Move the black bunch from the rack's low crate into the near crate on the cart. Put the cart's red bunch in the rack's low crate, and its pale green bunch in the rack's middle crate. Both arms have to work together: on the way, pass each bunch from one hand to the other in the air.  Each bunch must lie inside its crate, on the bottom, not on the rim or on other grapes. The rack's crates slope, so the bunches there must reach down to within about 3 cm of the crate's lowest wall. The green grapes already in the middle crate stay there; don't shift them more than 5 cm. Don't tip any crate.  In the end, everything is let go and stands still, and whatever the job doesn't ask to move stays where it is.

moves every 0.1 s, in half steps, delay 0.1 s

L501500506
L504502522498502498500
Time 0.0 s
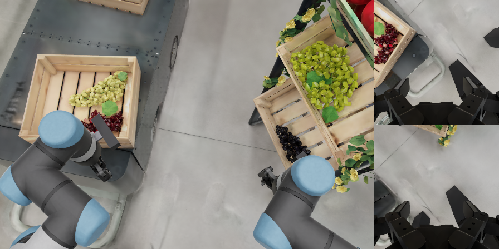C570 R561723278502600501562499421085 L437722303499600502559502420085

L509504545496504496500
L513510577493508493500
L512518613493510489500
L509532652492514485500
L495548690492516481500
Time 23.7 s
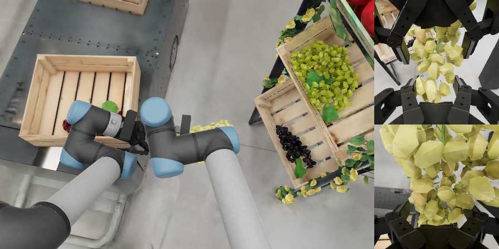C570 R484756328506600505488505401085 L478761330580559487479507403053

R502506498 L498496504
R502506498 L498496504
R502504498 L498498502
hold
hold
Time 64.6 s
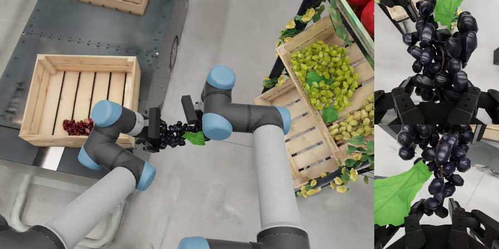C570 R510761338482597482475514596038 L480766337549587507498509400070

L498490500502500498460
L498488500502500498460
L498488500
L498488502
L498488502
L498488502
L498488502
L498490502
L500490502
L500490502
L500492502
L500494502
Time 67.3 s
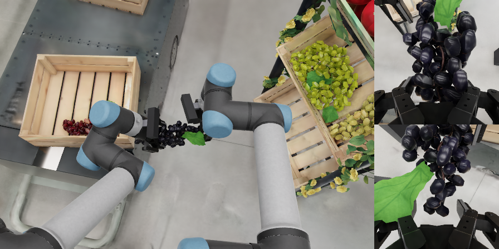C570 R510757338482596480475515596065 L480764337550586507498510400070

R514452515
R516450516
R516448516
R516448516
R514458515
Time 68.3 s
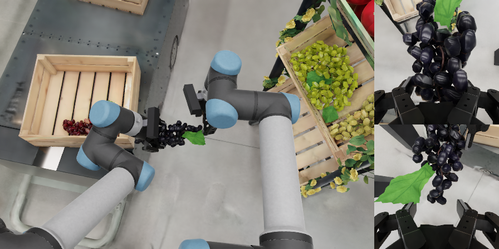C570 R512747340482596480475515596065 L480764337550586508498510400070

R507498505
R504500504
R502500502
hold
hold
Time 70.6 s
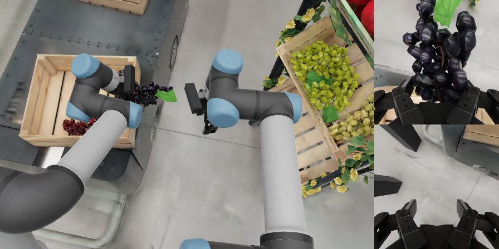C570 R513746341482597481475514596065 L450771381538592511501512401070

L267570652496496515490
L325554606495498511490
L288566606495498511490
L265574596493498511490
L309562573495498509490
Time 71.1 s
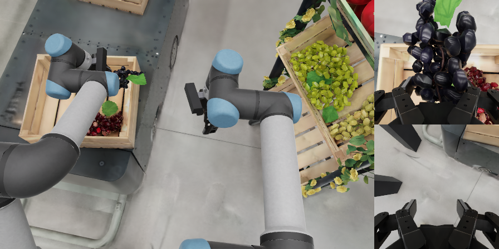C570 R513746341482597481475514596065 L420780402531594510502510401070

L300566564495498509490
L320560548495498507490
L351552535495500507490
L394538522
L435524513
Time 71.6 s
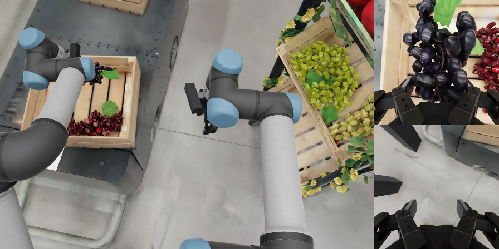C570 R513746341482597481475514596065 L391789411527596508503508400070

L464514506
L482510504
L492506501
L496506500
L498504500
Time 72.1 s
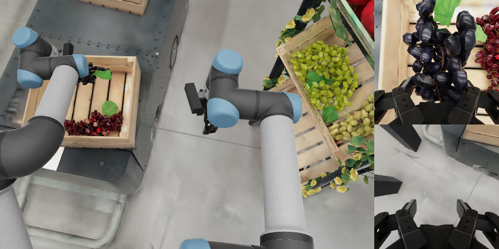C570 R513746341482597481475514596065 L385791413526596507502507400070

hold
hold
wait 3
R498502500498516498500 L502508500
R498502502496532496500 L502518500
R498502502493548495500 L502528500
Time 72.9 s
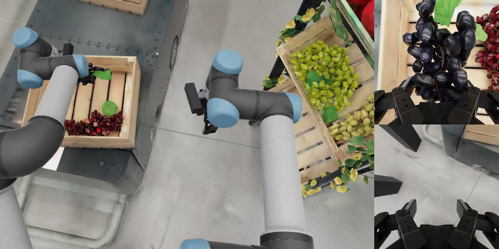C570 R513746341482597481477515596065 L385792413526596507502507400070

R498502504491558493500 L502536500
R498502504491564493500 L502542500
R498500504491566493500 L502544500
R498500504491566493500 L502544500
R499500506491566493500 L504544498
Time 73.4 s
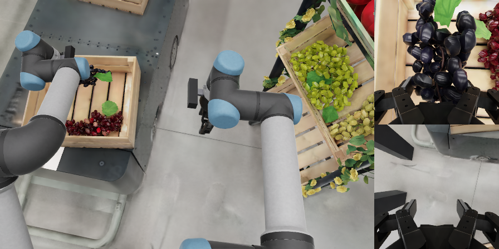C570 R512747341480596482505520598065 L385796413526596507502507400070

R499498506491566493500 L504544498
R499498506491566493500 L504544498
R499498506491568493500 L504544498
R498498504491568493500 L504544498
R498496504491568493500 L504544498
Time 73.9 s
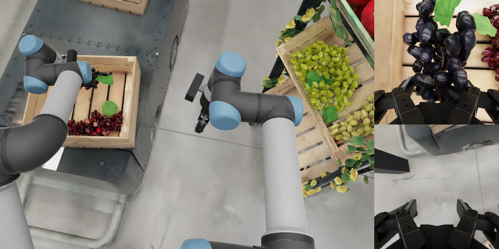C570 R512748342478596484539524589065 L385803413526596507502507400070

R498496504491568493500 L504544498
R498496504491566493500 L504544498
R499498506491566493500 L504546498
R499498506491566493500 L504546498
R499498506491566493500 L504544498
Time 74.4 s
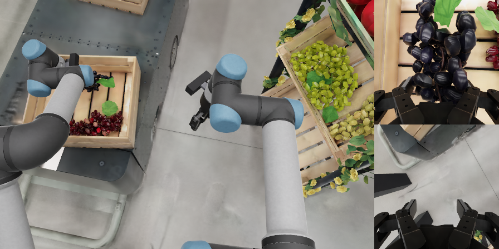C570 R511748343476596487568526569065 L385809413526596507502507400070

R498496504493552495500 L504534500
R498496504493548495500 L504532500
R500496504495544494500 L504530500
R500496502495542494500 L504528500
R500496502495540494500 L504528500
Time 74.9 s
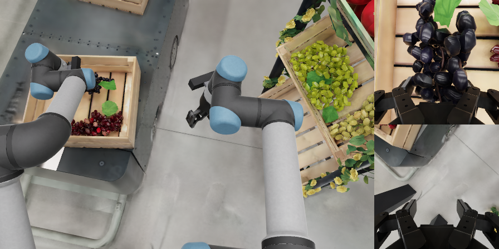C570 R511748344476597489585526546065 L385814413526596507502507400070

R498496502495540494500 L504526500
R498496502496538496500 L504526500
R498496502496534496500 L504522500
R498496502498530496500 L504522500
R498496502498528496500 L504520500
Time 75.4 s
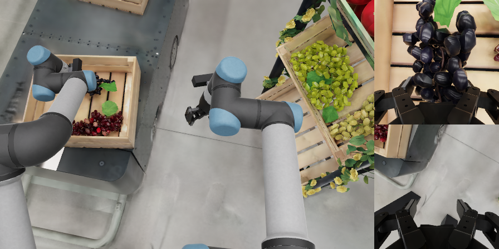C570 R511748344477597491593525527065 L385817413526596507502507400070

R498496502498526496500 L504518500
R498496502498524498500 L504516500
R498496502498520498500 L504514500
R498496500498518498500 L504514500
R498496500500516498500 L504512500
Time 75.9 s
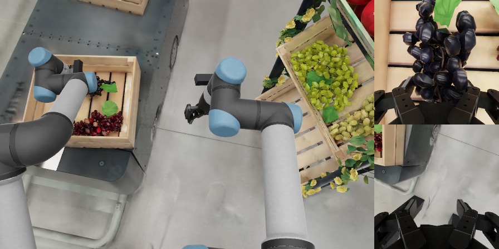C570 R511748344477597492596524514065 L385820413526596507502507400070

R498496500500514498500 L504510500
R498496500500514498500 L504510500
R498496500500514498500 L504510500
R498496500500514498500 L504510500
R498494500500512498500 L506510499
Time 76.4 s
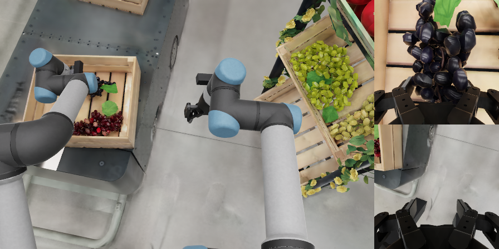C570 R511749344477597493597523506065 L385821413526596507502507400070

R498494500500512498500 L506510499
R500494500500512498500 L506510499
R500496502500514498500 L504508500
R500496502500514498500 L504508498
R498496502500514498500 L504508498
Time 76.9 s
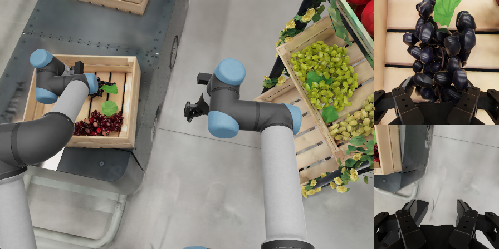C570 R511749345477597494597523499065 L385823413526596507502507400070

R498496500500510498500 L504506500
R498496500500506498500 L504506500
R498494500 L504504500
R500494500 L504502500
R500494500 L504502500
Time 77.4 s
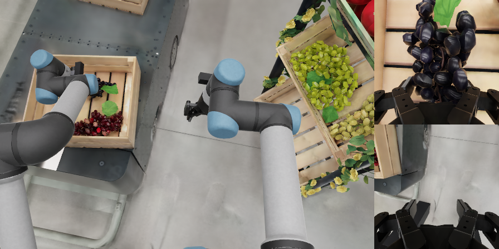C570 R511749345478597494597522494065 L385823413526596507502507400070

R500494500 L504502500
R500494500 L504502500
R500496500 L504502500
hold
hold
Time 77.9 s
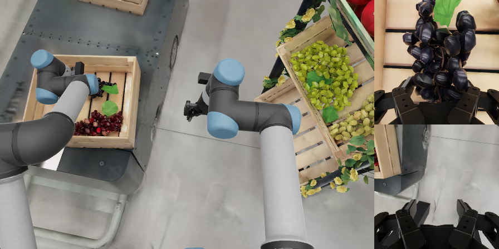C570 R511748345478597494598521494065 L385823413526596507502507400070

hold
L500498498500500500515
L500498498500500500515
L500486498500500500515
L500474498500500500515
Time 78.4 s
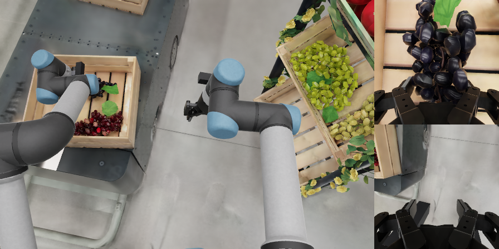C570 R511748345478597494598521494065 L386824413526596507502507400070

L500462498500500500515
L498448502
L498436504
L499430506
L499428506
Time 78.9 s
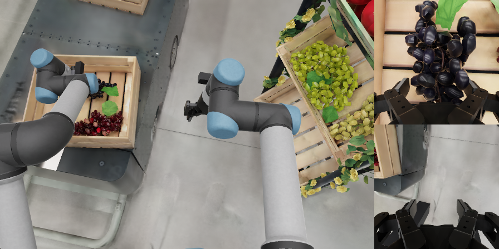C570 R511748345478597494598521494065 L386821412526596506502505400085

L499436506
L497434506
L497434506
L497430506
L497428508
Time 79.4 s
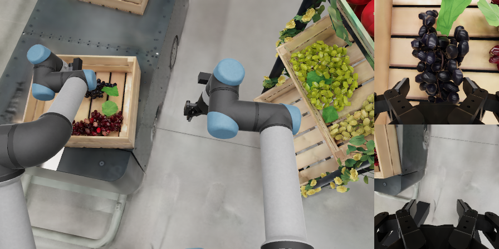C570 R511748345478597494598521494065 L386815412526596505502505400085

L497424508
L497422508
L497422508
L497428508
L497440508
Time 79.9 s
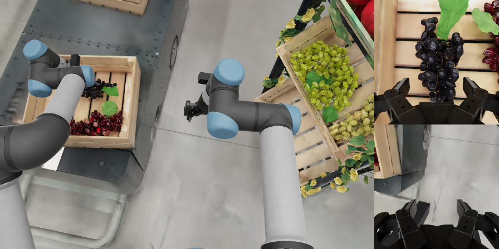C570 R511748345478597495598521494065 L386808411526596505502505400085

L497450510
L497460510
L497466510
L497468508
L497470508
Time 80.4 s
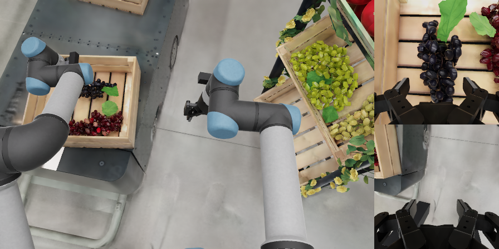C570 R511748345478597494598521494065 L386805411526596505502505400085

L497472508
L497478506
L498486504
L498496502
hold
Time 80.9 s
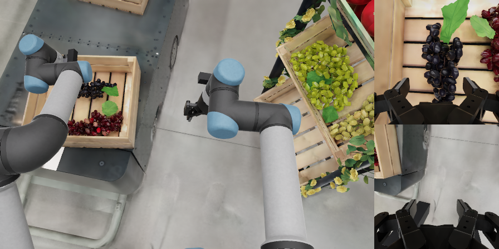C570 R511748345478597494598521494065 L386801413526596507502507400085

L498506498
L500508498
L500508498
L500508498
L500506498
L500506498
L500506498
L500506498
L493508493498502498500
L479512478496508498500
L459516454492518497500
L438522428489528493500
L417524403485538490500
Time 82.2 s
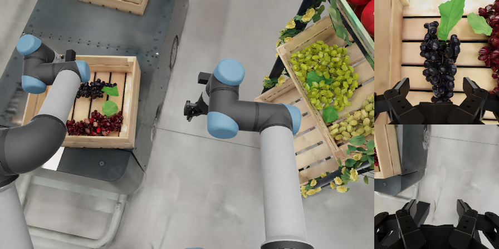C570 R511748345478597494598521494065 L383801411527596505499506400085

L404524380484544486500
L397520365484550480500
L398514356485550477500
L404506358489550473500
L417500366491544473500
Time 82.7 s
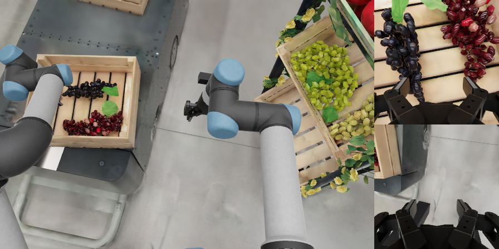C570 R511748345478597494598521494065 L369805393534594490477498403085

L431494385495538474500
L450490413498528480500
L468488443498518486500
L482486468501510492500
L492486485502506496500
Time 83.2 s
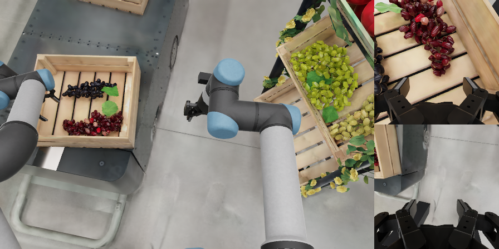C570 R511748345478597494598521494065 L360807378542589480460499409085

L497486492
L500486498
L500488500
L500488500
L500490500
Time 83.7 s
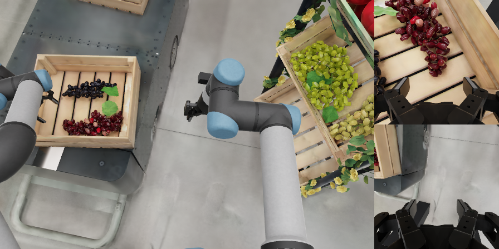C570 R511748345478597494598521494065 L359806376543588480458500409085

L500494500
hold
hold
hold
hold
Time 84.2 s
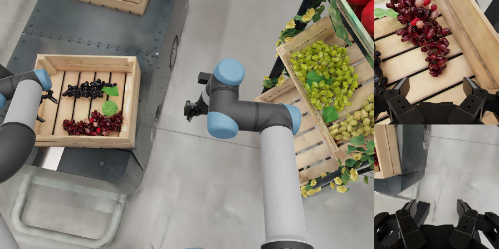C570 R511748345478597494598521494065 L359805376543588480458500409085

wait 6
R498500500496516500500 L502510500500500500490
R498500502494532503500 L506516497500500500490
R496500502490546503500 L510524495500500500490
R496500502488556503500 L511530493
R496502502488562501500 L515532492
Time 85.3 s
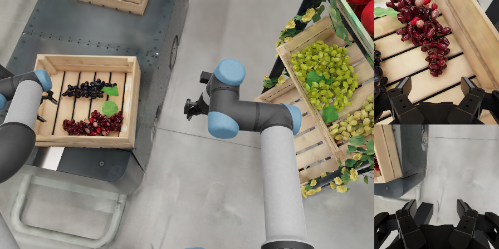C570 R510748345477597495596522484065 L359805376543588481458501409077

R496502502488564501500 L517536492
R496502502488566501500 L519538492
R496500502488566501500 L519540490
R496500502488566503500 L519540490
R496500502486566504500 L519540490
